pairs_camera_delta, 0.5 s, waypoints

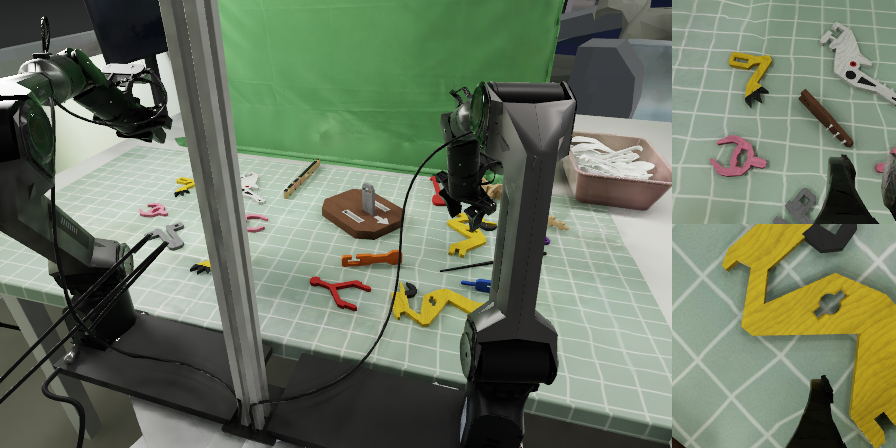R 267 -14 888, 22 70 68, 52 51 -68, 51. L -356 -175 842, 15 17 97, 98 10 -17, 22. Camera 531, 0 -84 -54

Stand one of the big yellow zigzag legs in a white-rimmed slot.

R: position x=+6 y=+11 z=-5 rotation rx=-3.5 ry=+2.7 rz=+2.0 grip=+1 | L: position x=+0 y=+0 z=+0 rotation rx=+0.0 ry=-0.1 rz=+0.0 grip=+1
